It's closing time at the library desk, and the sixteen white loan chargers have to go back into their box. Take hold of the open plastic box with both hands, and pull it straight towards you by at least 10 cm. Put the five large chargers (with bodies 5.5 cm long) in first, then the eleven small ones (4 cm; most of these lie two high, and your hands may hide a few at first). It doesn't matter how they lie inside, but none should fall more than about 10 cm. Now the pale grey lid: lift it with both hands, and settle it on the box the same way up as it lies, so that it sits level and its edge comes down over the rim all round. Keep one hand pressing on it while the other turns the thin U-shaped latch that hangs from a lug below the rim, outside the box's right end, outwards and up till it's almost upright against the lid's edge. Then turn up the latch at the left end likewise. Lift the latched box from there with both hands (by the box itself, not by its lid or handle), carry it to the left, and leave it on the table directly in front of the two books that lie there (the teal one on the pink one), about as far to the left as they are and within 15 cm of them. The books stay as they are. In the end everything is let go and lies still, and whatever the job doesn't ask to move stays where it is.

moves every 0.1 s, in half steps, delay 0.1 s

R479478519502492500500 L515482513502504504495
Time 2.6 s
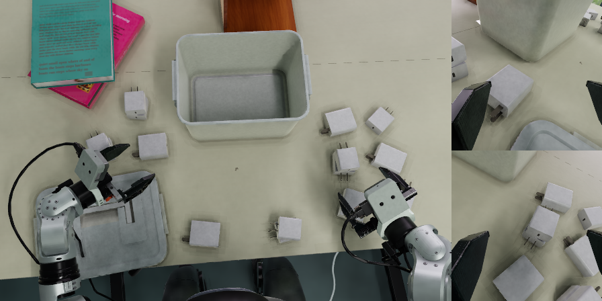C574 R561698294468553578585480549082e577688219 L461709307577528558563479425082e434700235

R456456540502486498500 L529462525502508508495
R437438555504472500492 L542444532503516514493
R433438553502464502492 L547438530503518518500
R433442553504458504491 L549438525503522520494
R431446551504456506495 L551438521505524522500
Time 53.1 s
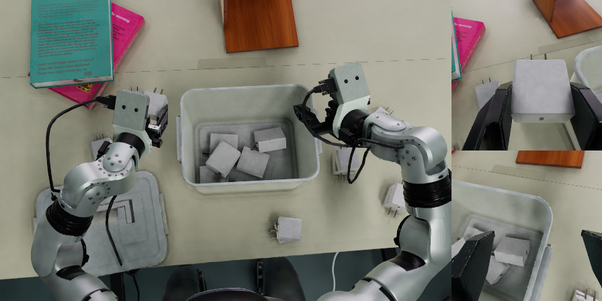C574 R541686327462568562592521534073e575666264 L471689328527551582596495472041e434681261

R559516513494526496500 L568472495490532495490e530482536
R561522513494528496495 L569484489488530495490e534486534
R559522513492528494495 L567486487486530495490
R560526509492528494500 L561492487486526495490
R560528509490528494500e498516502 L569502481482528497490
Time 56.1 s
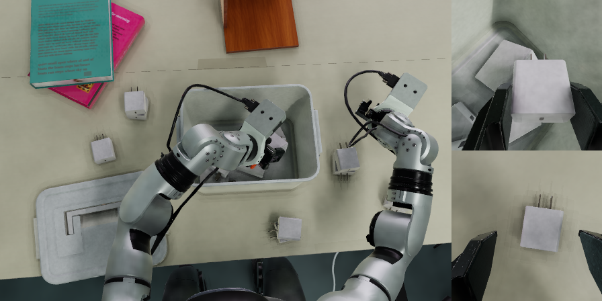C574 R581716331528586543581503441069e568677268 L526710313554580525569474433041e469676277

R504500498 L510488501
R504500498 L508488500
L508488500
L506490500
L504494500
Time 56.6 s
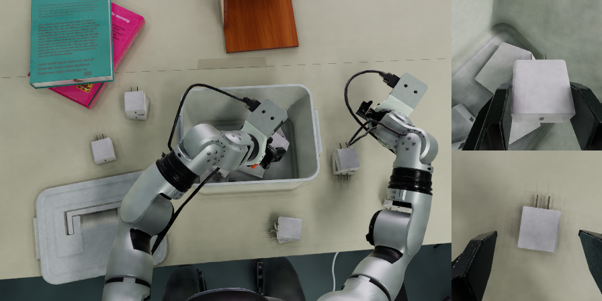C574 R581717331529586541580502440069e568677268 L526710313554580525569475432041e469675277

L504496498
hold
hold
hold
hold
R504522504500502498500 L500500500500500500516
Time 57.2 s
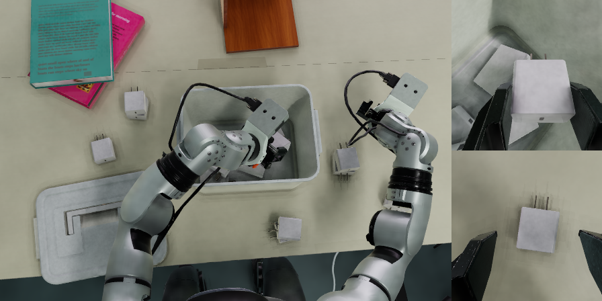C574 R582717331529586541580501441069e568677268 L527709313555580525569475432041e469675277

R508546506500506498500 L500500500500500500516
R510562506500506500489 L482486507502500500512
R510566505500504500489 L463472512502498498500
R508544500498502500464 L449454515504496496500
R504524500498502500469 L445448517506494494500
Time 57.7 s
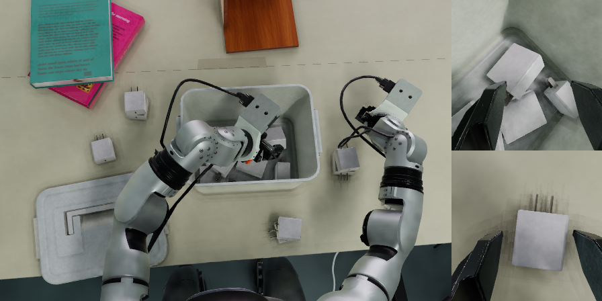C574 R583726332530586541579501439052e566678269 L522706315555579528570475433055e466674277

R502508498500502500482 L455452514506494494500
R500506498500500500488 L453452518508490494500
R498506498498500500488 L449450519510488495500
R498506498498500500488 L441446525512484495500
R498506498 L461462516508490496500
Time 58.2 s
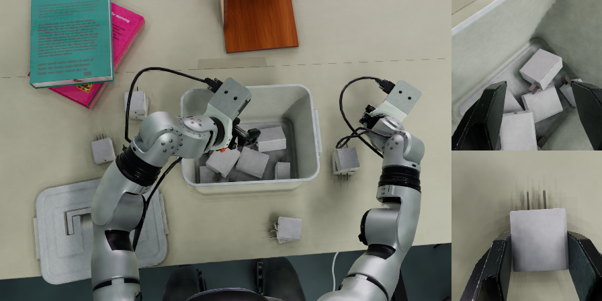C574 R583727332531586541579501438040e566678269 L510696320555575537574477437055e458671277

R490482499500494500490 L463468516508488496500
R484460501500488502490 L455468520510486497500
R468438508504474504490 L451470522510484497500
R459426514510468505490 L457480518506486498500
R461444514510472505490 L474492509502492498500
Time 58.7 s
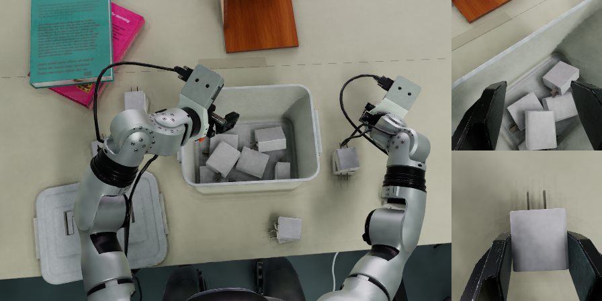C574 R581721332527586544584501445040e567677269 L501688325552570549580480444055e452669276

R453446514510468505490 L471494511504490498500
R449440513512464505490 L465494514504488500500
R461448510512472503490 L471496513504490500500
R456450508512472505490 L469496512502490500500
R448444507514468505490 L461494516504488500500
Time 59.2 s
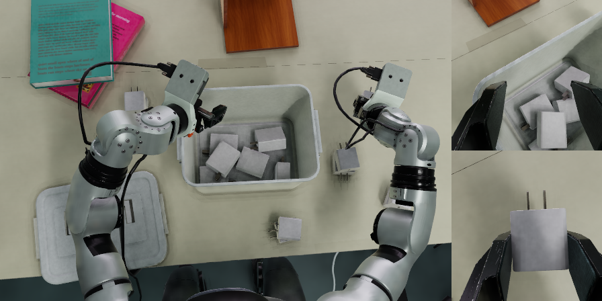C574 R572710335514583554594506466040e569674268 L496685327549568554584481448055e449669275

R460454504512474505490 L467498514504490500500
R454448504514472507490 L467502514504488500500
R448442503516468507490 L463504514504486500500
R456450502514474505490 L467502512502488502500
R452448500514472507490 L465502514502488502500
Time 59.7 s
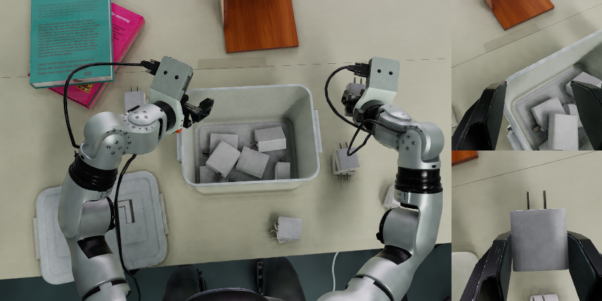C574 R563701336500578562599511487040e571672267 L489684330545567559587482454055e447669273

R444444495516468509490 L461506516502486502500
R452450496514474507490 L465506514502488502500
R446452491514474509490 L463508514502486502505
R439448487513470511490 L457510514502484502505
R452454490512476509490 L463510512502486502500
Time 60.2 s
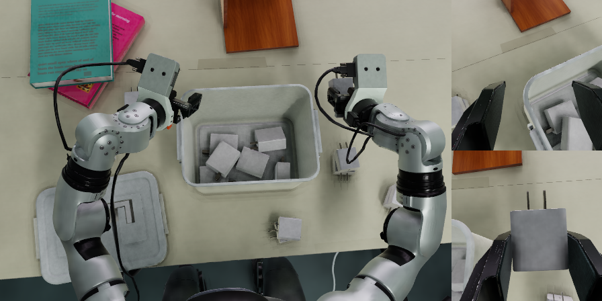C574 R554694335486573566599514506040e572670267 L484685332540566563590484460057e445669273

R455460488512478509490 L463510512502486502500
R451464485510478508490 L459514514502484504500
R439468479507474510490 L451520516502482504500
R437476473504474508490 L449520515502480504500
R431484470500472508490 L449522513502480506500
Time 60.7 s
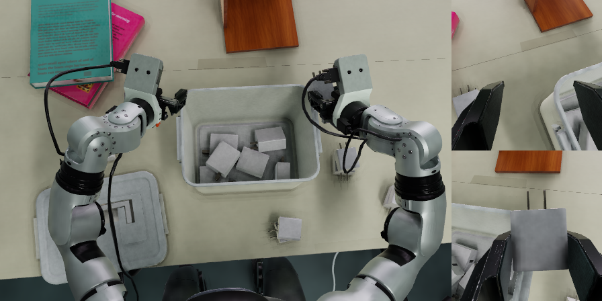C574 R542687332468568566595518527040e571669267 L476687335532566568594485470060e443671271

R435490471498472506490 L451522512502480506500
R438504469494474504490 L451526512502478506500
R442516467490476503490 L453528510502478506500
R443522469490478501490e492500508 L453530510502478506500
R447526471488480499490e490500507 L456530508502478506500
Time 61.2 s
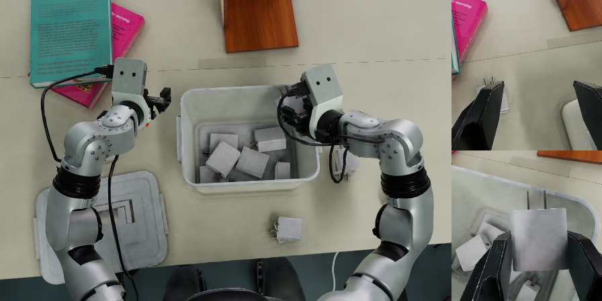C574 R528689325455571555587522543040e569671270 L467693337520567572598488483060e441674269

R449530471488482497490 L456532508502476506500
R451532473488482497490 L458534506500476508500
R455536476488484497490 L462536504500478508500
R457538476490486495490 L464538502502478508500
R463538478492490496490 L468540500500480508500
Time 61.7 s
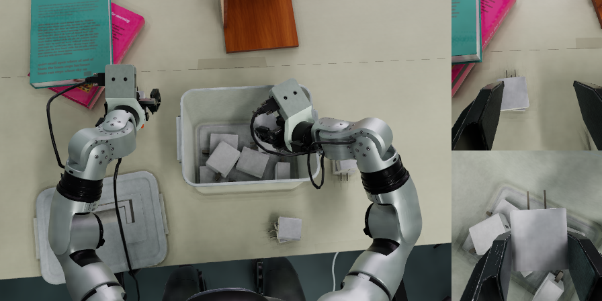C574 R518698319451577541582524553040e565673272 L460700339506567574600492499060e440678268

R473534483494492496490 L476534499502484506500
R475528485494494500490 L480528499502486506500
R484512493 L484520499500492506500
R488510493 L488516499500494506500
R488508495500500502490 L488518497500494506500
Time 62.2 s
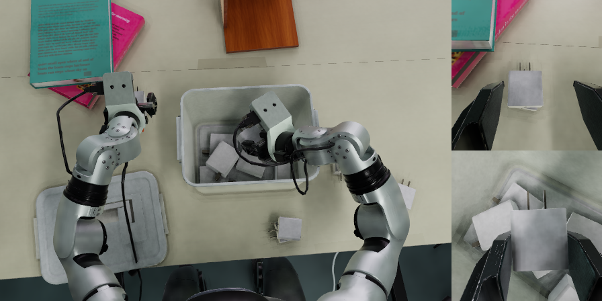C574 R513706315452581534579523556040e563676272 L457706339498567574600494508060e441682266

R484508493e500502500 L486518499500494504500
R486506493498498502490 L488518497500496506500
R488506493 L490516497500496506500
R486504495 L490520497500496504500
R484502495 L490516497500496504500
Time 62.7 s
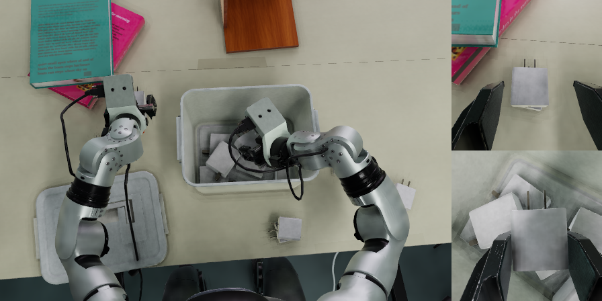C574 R511709313453582533579522557040e563677272 L456708339495567574599495511060e441684266

R488502495 L490514497
R492496500 L492510498
R494494502 L494508498
R496494502 L494508498
R496492502 L494508498
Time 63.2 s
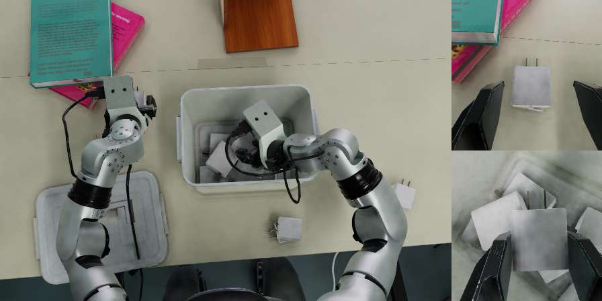C574 R510710313453582533579523557040e562678272 L455709339494566574599496512060e441684266

R496494502 L494506498
R496494502 L496502498
R498494502
hold
hold
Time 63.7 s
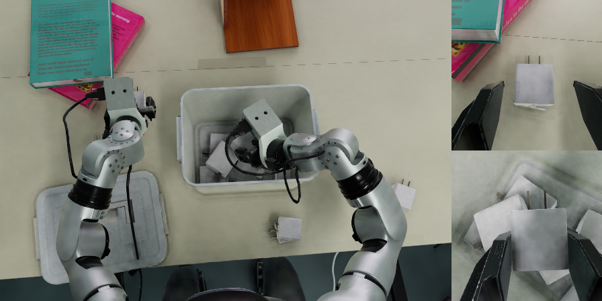C574 R510709313452581533579523557040e562678272 L455710339493567574599497512060e441685265

hold
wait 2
R500500500500500500517 L495522510500510500500
R500502500500500500517 L493542520500520500500
R514482505502500500513 L491560522498514500495
R528462509504500502500 L493562518500506502495
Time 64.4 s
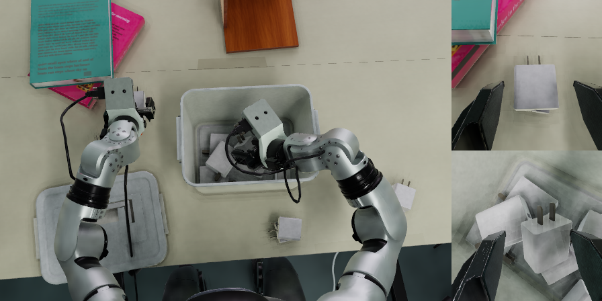C574 R510709313451581533579524557055e563678272 L454714340498567574600497506059e441685265

R541442512512502505500 L499538512500502500469
R542436510520504509500 L496518506500500502471
R534444508520502509500 L498506504500500500483
R536448506523506511500 L500504502500500500487
R545444512529510512500 L502504500500500500487
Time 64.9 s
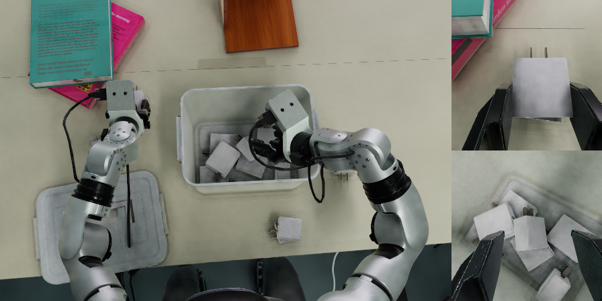C574 R518699315449576541579522557056e568673269 L453720342499566575600497504041e442686265

R539452512528510507500 L502502498498500500487
R539452514530512508500 L506480498498504500490
R549458513530518506500 L512456497498508498490
R558464511530522504500 L522432493500514496490
R548466510526520501500 L532414494504518492490
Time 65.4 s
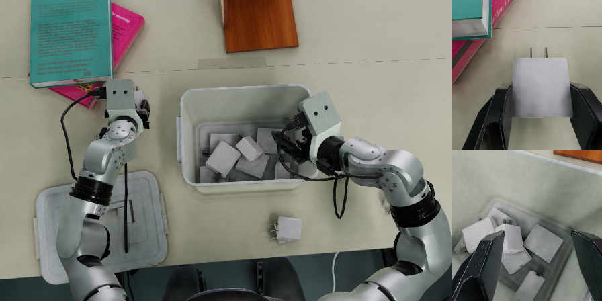C574 R529690317450562561584517552056e576674260 L454718341500568573600498501041e441684266

R536476508520516501500e509516476 L532426494504518492490
R536484506514514499500e505518482 L539430490504520492490
R538492504512516499500 L543426486504522492490
R546498502510518495500 L551418485505528490490
R530498502506512496500 L535442490504520492490
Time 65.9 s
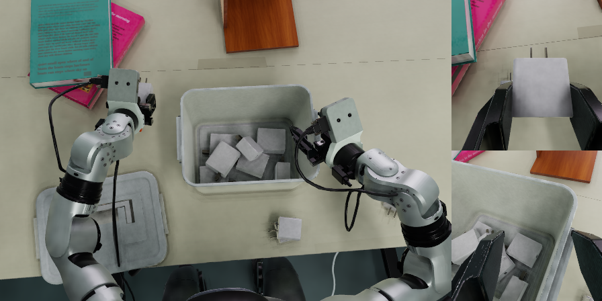C574 R537686318457554572589513544056e579676254 L461703339514567573599494487041e439678267

R530498502506514496500 L539448486502520492490
R536502500506516496500 L549444480502524492490
R542506496506518496500 L559432477503528490490
R548506494504520496500 L561440475503528490490
R556510495504524496500 L563448473501528490490
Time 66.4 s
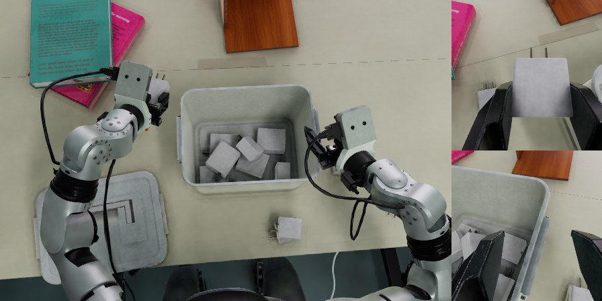C574 R544687317466552578593510534056e581678249 L471692335529566570595491470041e440673269

R559514491502526498500e500524470 L568460471498528492490
R559516489500526498500e498526470 L568468471496528492490
R559518485498526496505 L566480471496526494490
R559524481496526494505 L564488471494524494490
R553526477494526494500 L564498471492522496490
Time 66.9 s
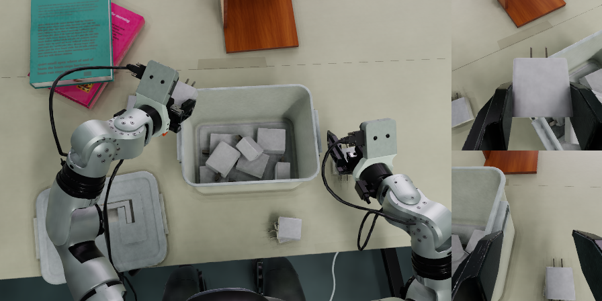C574 R555690314480552583598510517059e581683242 L485686329544566560586486452041e443670271

R553526477494524494500 L563504473492522496490
R549526472494522496500 L559512475490518497490
R550530470492522498500 L557518477490518499490
R550528470492524496500 L559522477488518499490
R548530468492524496500 L555524481488516499490
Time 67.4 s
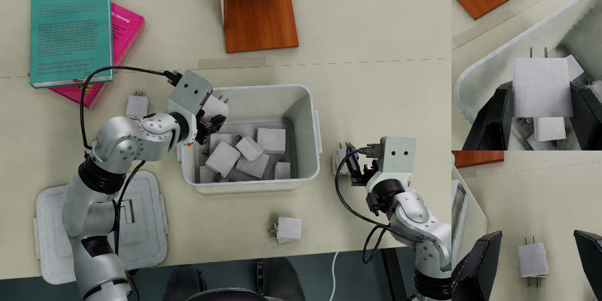C574 R566695309496555583600509499060e580686234 L499690323554570547578481440041e449670274

R544530464492522496500 L553528483490514501490
R544530464492520496500 L549528484490512503490
R546528464492520494500 L551530485490514503490
R546530462492522494500 L551530489490512503490
R542530458492522494500 L551532489492510504490
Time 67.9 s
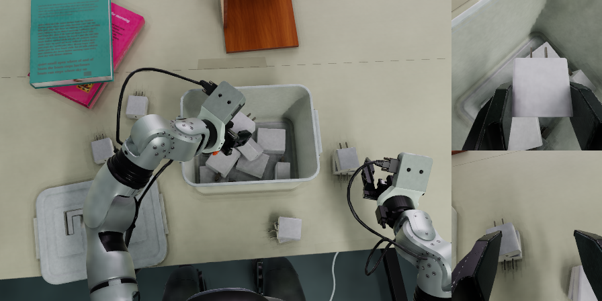C574 R574700302507558581598509484060e579688227 L509697318556575534571477433041e455671276

R542530458494520492500 L549532488492508504490
R538526460494518492500 L547530490494508502490
R532522466496516492500 L538524494496506502490
R526518469496512492500 L530518498
R517514479496508494500 L522506499
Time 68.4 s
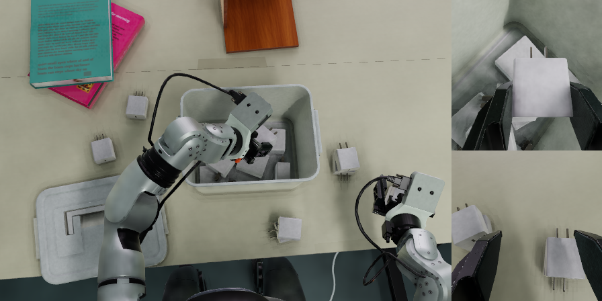C574 R582706294521560577595506469060e575691219 L520706314556580524566475429041e464673277

R515512483496506494500 L518504501500500498490
R513516483496506494500 L516506501
R511516481496506494500 L518506499
R511516483496504494500 L518502499500500498490
R509516484496504496500 L518504499
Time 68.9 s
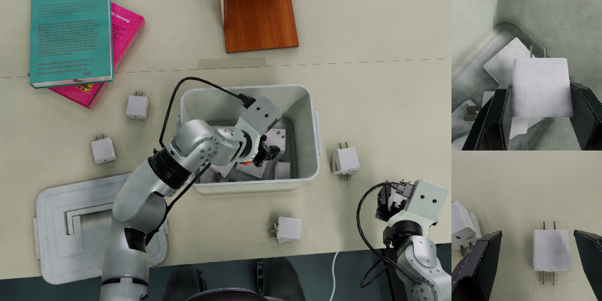C574 R584707291526559576594504465060e573692216 L524708313556580522566474429041e467673277

R509516482494504496500 L514506501
R507516482494504496500 L516502501502500498490
R505514486494502496500 L512500501
R505510490 L508498500
R503510490 L504496502
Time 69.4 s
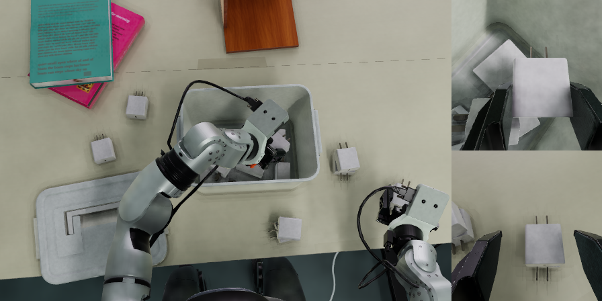C574 R585708290528559575593503463060e572692214 L526710312555580522565475429041e469674277

R501510490 L504496502
R503510490 L504496502
R500508492 L504496502
R500506494 L504496500
R500504496 L504496500
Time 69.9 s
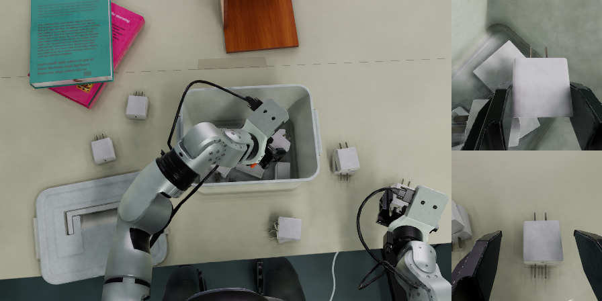C574 R586709289529560575593502463060e572692214 L526710312555580522565475429041e469674277

hold
hold
hold
hold
R508520504500494500500 L500498500500500500516
R515542511500486500500 L500500500500500500516
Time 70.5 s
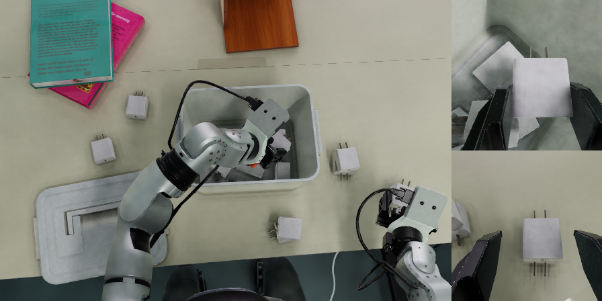C574 R585710289528561574593501463060e572692213 L527709312556580522565474429042e469674277

R519558513500490500495 L482486505500500500512
R515560513500496500495 L463472512502498500500
R506538508500500500469 L449458513504496498500
R502520504500500500471 L447450513506494494500
R500502504502500500483 L455456512506494494500
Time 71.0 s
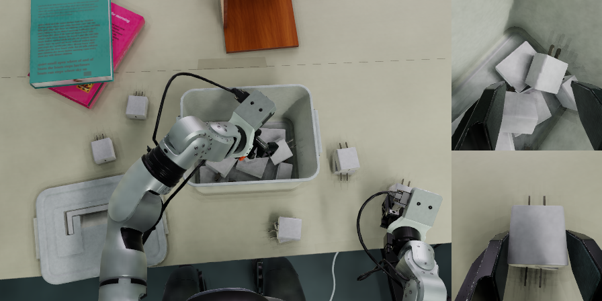C574 R588720290525561575595501468042e570693213 L520704316555579526568476431055e464672277

R500500502500500500489 L455456512508492494500
R500502500500500500489 L449456513510488495500
R500500500500500500489 L443452517512484493500
R494480508500494500490 L445460515512484495500
R487458513498490502490 L445464517512484495500
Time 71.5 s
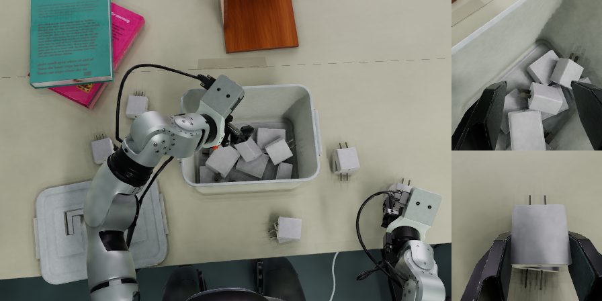C574 R588720291525561575595501468039e571693213 L508693321555574539574479436055e455670276

R471442529498480502490 L453474512510488497500
R456438538500474502490 L459482510508488498500
R458454530500476502490 L472490507506492498500
R454458530500476504490 L472492505506492498500
R450454534502474504490 L466494506506490500500
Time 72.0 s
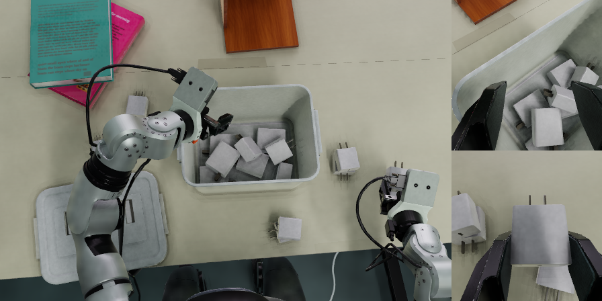C574 R582709297513562577599501483039e577689221 L498688324552569550580482442055e449670274

R448452537502472506490 L466492508506490500500
R448456533500472508490 L466496508506490500500
R444456533500470508490 L464498508506488500500
R444458531502472508490 L464500508506488500500
R441458527501472512490 L464500508506488500500
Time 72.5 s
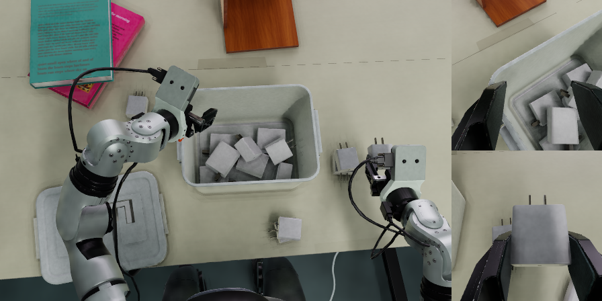C574 R572700305496560580600503502039e581685231 L492686326548567557584485447055e446671273

R437456527501472514490 L460500506506488500500
R441458523501474512490 L462502506506488500500
R443464519499476512490 L456504508506484502500
R445470513499476512490 L450508507506482502500
R441470511497476514490 L442510507506480502500
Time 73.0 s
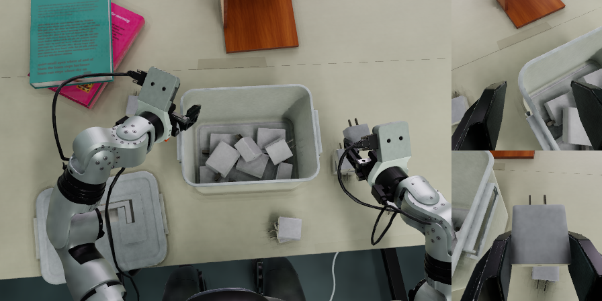C574 R558690312474558577596511524039e583679241 L483686328541564565589488456055e441673270

R439472511497476514490 L442512505506480502500
R435476509495476512490 L444516503504480504505
R434484505495476510490 L446518501504480504505
R434490503494476508490 L446522497502478504500
R434496503494476506490 L444524497502478504500
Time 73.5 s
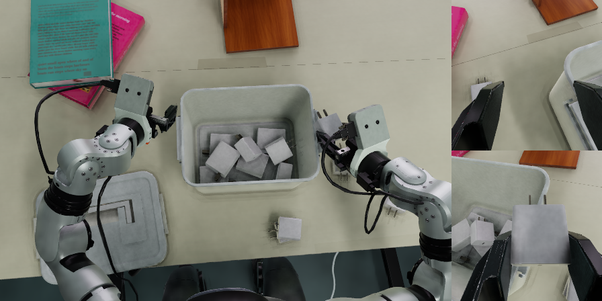C574 R544685314456557570589518541039e581675250 L471690329530563572595490469060e436676265

R434506503494478504490 L446524493502478504500
R434514501492480502490 L448524493502478502500
R438520501492482500490 L448526491502476502500e495534478
R440524503494484498490 L448526489502476502500e497534480
R442528503494486498490 L447526487500474506500
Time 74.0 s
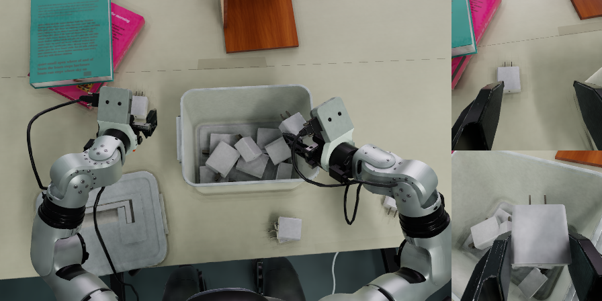C574 R530687314446559560582521553039e578675257 L461695328518563575598491483060e433680260

R446526507496488496490 L447526485500474506500
R445526509498490496490 L451530483500474504500
R447526511500492496490 L455534480498474504500
R447528511500492496490 L453532480500472504500
R449526513502494496490 L455532480500472504500
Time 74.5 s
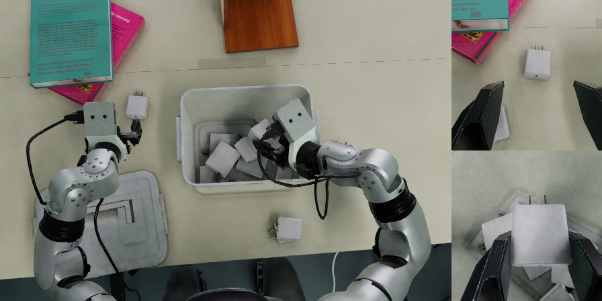C574 R517696314442564550576522561039e571679264 L451702325503564577600493502060e433687255

R447524515502496498490 L457534478498472504500e507534476
R447524515502496498490 L459534476498470504500e511534479
R451522518 L461534476498472506500
R459518516 L463530478498474506500
R465510514504498500490 L473524483500480504500
